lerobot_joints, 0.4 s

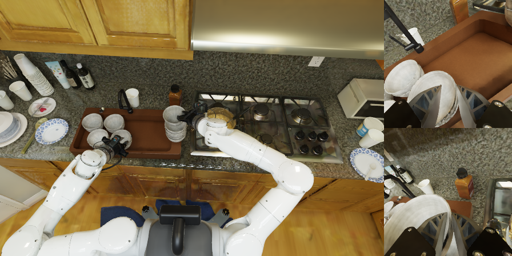R joints 34 -48 -19 -105 149 13 -37, 580 9 284, 74 45 -50, 32 -89 -32, 4. L joints 21 10 -20 -121 -70 36 -8, 501 328 131, 77 -20 -61, -46 -83 -31, 23. Camera -81 -24 1113, 56 -1 -83, 2 -100 2
{"right_j1.pos": 33.9, "right_j2.pos": -47.9, "right_j3.pos": -19.1, "right_j4.pos": -105.3, "right_j5.pos": 148.8, "right_j6.pos": 12.8, "right_j7.pos": -37.1, "right_grip.pos": 5, "left_j1.pos": 20.9, "left_j2.pos": 10.3, "left_j3.pos": -20.5, "left_j4.pos": -120.8, "left_j5.pos": -69.6, "left_j6.pos": 35.7, "left_j7.pos": -8.2, "left_grip.pos": 27}

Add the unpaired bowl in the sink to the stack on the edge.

{"right_j1.pos": 33.9, "right_j2.pos": -47.8, "right_j3.pos": -19.1, "right_j4.pos": -105.3, "right_j5.pos": 148.8, "right_j6.pos": 12.9, "right_j7.pos": -37.1, "right_grip.pos": 0, "left_j1.pos": 21.7, "left_j2.pos": 9.5, "left_j3.pos": -19.1, "left_j4.pos": -121.0, "left_j5.pos": -70.5, "left_j6.pos": 35.2, "left_j7.pos": -4.9, "left_grip.pos": 31}
